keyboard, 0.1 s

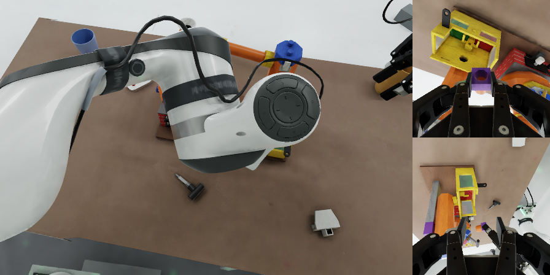R 351 410 327, -53 85 -9, -12 -18 -98, 48. L 117 521 315, 10 87 48, -97 19 -15, 30. Camera 763, 1 89 46, 100 -1 0

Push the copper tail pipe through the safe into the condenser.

L> d6 f11 w1 i1 e2 j1 x30
